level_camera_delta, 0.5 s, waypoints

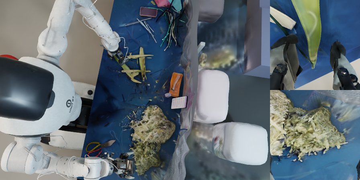R 0 1094 -174, 82 57 -1, -2 1 -100, 120. L -142 1281 538, 0 100 0, -80 0 -60, 41. Camera 1315, 0 98 22, 100 0 0

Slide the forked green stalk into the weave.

L499509502500500501459
